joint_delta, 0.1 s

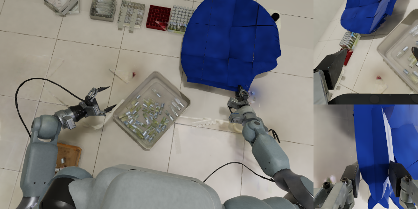R joints -44 40 -31 67 -19 -3 14, 563 -353 131, 85 16 -50, 51 -3 86, 35. L joints 102 -60 -57 -111 2 -25 51, 348 256 342, 64 -66 -39, -73 -39 -56, 87. Camera 137 16 1331, 21 4 -98, 18 -98 0

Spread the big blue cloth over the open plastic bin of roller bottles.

R502499502501501499503466 L500500500500500500500499
